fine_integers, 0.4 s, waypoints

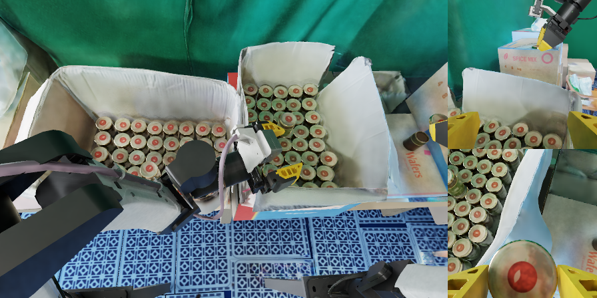R 300 -470 486, 62 21 -76, 30 -95 -2, 48. L 254 -134 488, 30 -95 5, -95 -30 -3, 68. Camera 53 5 888, 46 -5 -89, -5 -100 3
29968,-47032,48577,-28056,-4215,-10325,4819,25371,-13399,48811,13782,-10402,14826,6827

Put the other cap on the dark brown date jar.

31112,-52606,47477,-29363,-318,-10457,4221,25865,-14748,45998,15422,-9263,16741,7985
